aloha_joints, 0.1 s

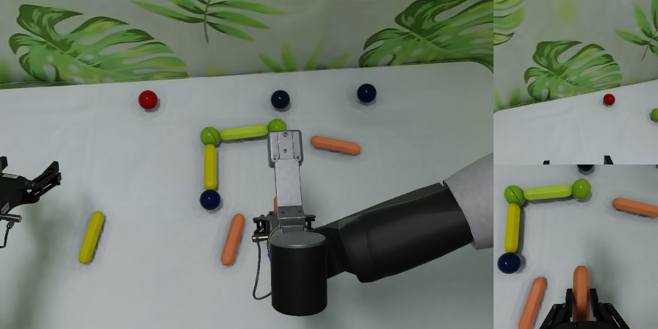R joints 80 23 -115 -114 132 -23 -79, 371 -41 63, 51 -6 -86, -12 -99 0, 21. L joints 19 67 -1 -115 -66 28 6, 468 319 147, 78 -23 -58, -28 -96 1, 70. Camera 115 49 830, 42 -6 -91, -14 -99 0
[0.336, 1.163, -0.013, -2.013, -1.147, 0.483, 0.112, 1.00, 1.390, 0.405, -2.003, -1.997, 2.301, -0.398, -1.377, 0.30]

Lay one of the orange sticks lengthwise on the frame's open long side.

[0.334, 1.162, -0.006, -2.019, -1.147, 0.483, 0.121, 1.00, 1.381, 0.408, -2.019, -1.983, 2.290, -0.394, -1.352, 0.26]
